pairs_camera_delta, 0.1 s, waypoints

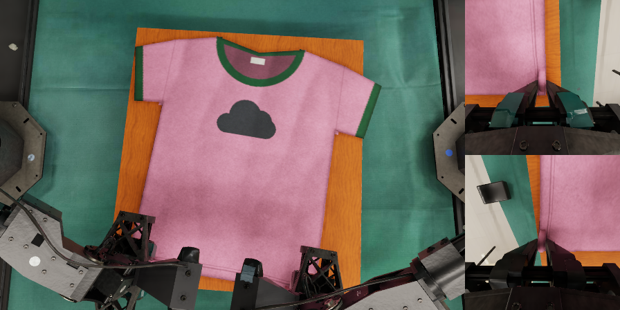R 104 217 646, -10 17 98, 18 -97 19, 11. L -141 173 658, 13 21 97, -17 97 -18, 11. Camera 782, -2 -19 -98

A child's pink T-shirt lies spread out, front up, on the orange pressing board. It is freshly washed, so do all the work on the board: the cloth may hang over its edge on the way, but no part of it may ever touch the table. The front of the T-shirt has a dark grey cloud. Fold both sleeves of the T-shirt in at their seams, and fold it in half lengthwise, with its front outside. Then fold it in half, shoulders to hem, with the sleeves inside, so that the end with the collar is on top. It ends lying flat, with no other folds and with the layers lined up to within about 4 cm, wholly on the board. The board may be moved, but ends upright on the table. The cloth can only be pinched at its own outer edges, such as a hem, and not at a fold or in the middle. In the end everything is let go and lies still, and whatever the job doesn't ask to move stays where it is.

R: position x=+1 y=-2 z=-1 rotation rx=+0.8 ry=+1.3 rz=-0.2 grip=-11 | L: position x=-2 y=-1 z=-2 rotation rx=+0.5 ry=-0.8 rz=-0.2 grip=-11
